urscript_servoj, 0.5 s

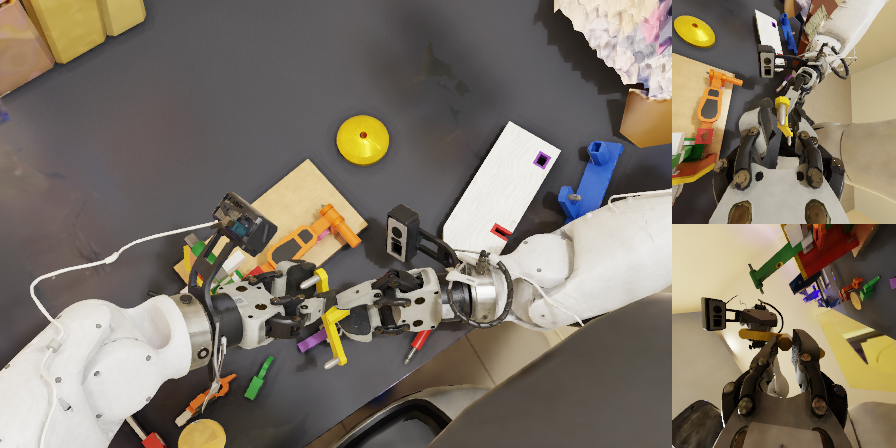R joints -27 -32 -25 -109 85 -41 18, 313 -33 153, 46 88 5, -45 28 -85, 18. L joints -14 -52 35 -99 -21 -32 -15, 338 -18 196, -17 -85 -50, -81 -17 56, 24. Camera 208 46 1001, 22 -15 -96, -56 -83 0
servoj([-0.4749, -0.5599, -0.4450, -1.9001, 1.4859, -0.7098, 0.3108]) # right
rq_move(216) # right
servoj([-0.2459, -0.9119, 0.6101, -1.7356, -0.3722, -0.5584, -0.2645]) # left
rq_move(205) # left

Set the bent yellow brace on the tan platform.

servoj([-0.4749, -0.5599, -0.4450, -1.9016, 1.4859, -0.7098, 0.3108]) # right
rq_move(255) # right
servoj([-0.2749, -0.8623, 0.6170, -1.7475, -0.3821, -0.5913, -0.2972]) # left
rq_move(201) # left
